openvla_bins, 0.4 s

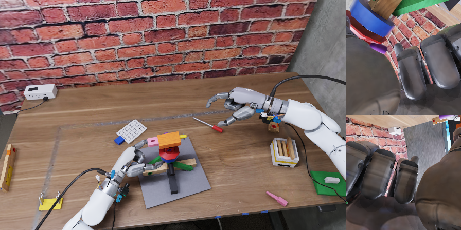R 147 1 819, -73 56 40, 46 83 -31, 62, tips -66 -130 232, -63 -203 233, -26 -147 133, -5 -150 127, 11 -158 120. L -53 145 859, 95 5 30, -16 -75 64, 73, tips -84 127 218, -83 213 217, -34 149 119, -14 153 120, 4 157 115. Camera 873, 0 -65 -76

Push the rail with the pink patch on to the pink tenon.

167 120 140 165 151 92 176 128 128 128 128 128 128 128 128 128 128 128 128 128 128 128 128 128 128 128 128 128 206 128 128 128 128 128 128 128 128 128 128 128 128 128 128 128
